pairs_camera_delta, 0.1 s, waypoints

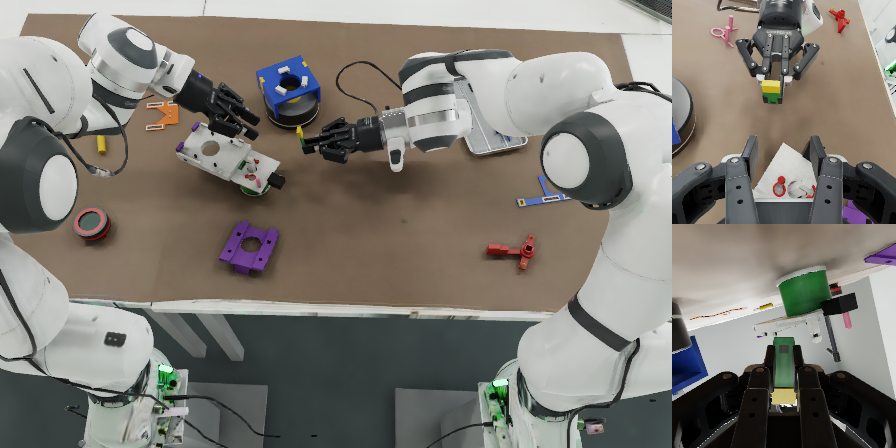R -60 -171 1142, -97 15 18, -1 74 -67, 17. L -171 -200 1080, 77 42 49, 5 72 -69, 49. Camera 1031, 2 -44 -90

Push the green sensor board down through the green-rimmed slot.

R: position x=-20 y=+13 z=+3 rotation rx=-1.0 ry=-1.9 rz=+1.0 grip=-17 | L: position x=+26 y=-1 z=+17 rotation rx=+0.7 ry=+3.5 rz=-1.6 grip=-1
